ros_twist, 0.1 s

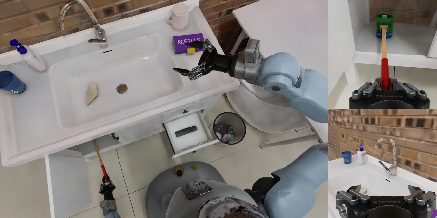R 515 -96 806, 66 66 -34, 71 -71 0, 103. L 282 449 60, 85 5 -52, 6 -100 0, 18. Camera 201 73 1339, 28 -10 -95, -34 -94 0

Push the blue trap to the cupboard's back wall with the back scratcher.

right_twist: {linear: {x: 0.000, y: 0.000, z: 0.000}, angular: {x: 0.00, y: 0.00, z: 0.00}}
right_gripper: {position: 0.104}
left_twist: {linear: {x: 0.127, y: 0.014, z: -0.001}, angular: {x: -0.01, y: -0.01, z: -0.04}}
left_gripper: {position: 0.000}
